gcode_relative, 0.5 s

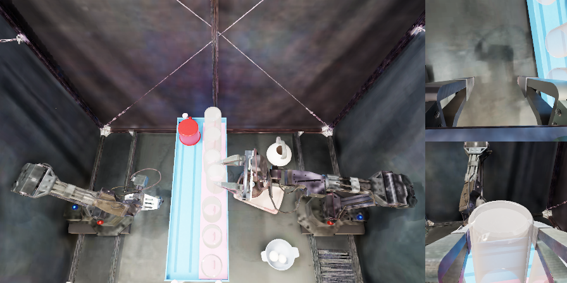R 42 -12 465, 10 99 -4, 100 -10 1, 55. L 44 273 83, 36 -28 -89, -17 -96 23, 62. Camera -208 -7 1213, 43 2 -90, 1 -100 -1

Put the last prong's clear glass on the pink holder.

T1 G91 G1 X0.3 Y0.6 Z-52.8 A-0.2 B-0.1 C0.0 S41.3
